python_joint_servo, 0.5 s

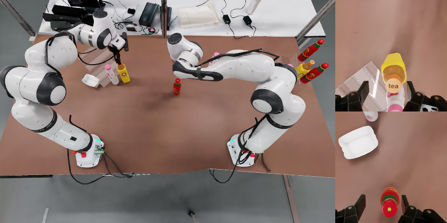R joints 39 13 11 -105 -15 112 124, 425 -108 246, 10 -21 -97, -93 -37 -1, 64. L joints -27 6 5 -116 0 122 57, 537 318 249, 1 -1 -100, -98 -20 -1, 64. Camera -205 0 1213, 35 -1 -94, 0 -100 1
right.servo_j([0.672, 0.224, 0.187, -1.828, -0.258, 1.949, 2.172])
right.gripper.move(0.064)
left.servo_j([-0.473, 0.099, 0.083, -2.018, -0.002, 2.126, 0.996])
left.gripper.move(0.064)

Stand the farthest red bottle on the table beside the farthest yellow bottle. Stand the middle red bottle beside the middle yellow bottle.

right.servo_j([0.505, -0.083, 0.059, -2.153, -0.234, 2.020, 1.878])
left.servo_j([-0.565, 0.099, 0.005, -1.964, 0.007, 2.057, 0.819])
